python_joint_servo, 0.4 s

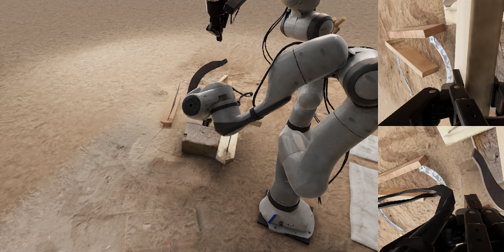R joints -2 12 51 -56 -23 51 49, 415 -17 607, -4 -29 -96, 19 94 -29, 0. L joints 24 -27 -24 -151 -66 107 34, 389 66 293, 4 -77 -64, -3 64 -77, 25. Camera 110 861 943, 34 -67 -66, -89 -45 -1
right.servo_j([-0.041, 0.208, 0.887, -0.986, -0.404, 0.898, 0.853])
right.gripper.move(0.000)
left.servo_j([0.423, -0.463, -0.416, -2.636, -1.147, 1.871, 0.588])
left.gripper.move(0.025)

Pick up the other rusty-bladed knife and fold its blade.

right.servo_j([-0.017, 0.226, 0.890, -0.965, -0.415, 0.878, 0.868])
left.servo_j([0.364, -0.483, -0.404, -2.686, -1.266, 1.810, 0.637])
left.gripper.move(0.000)
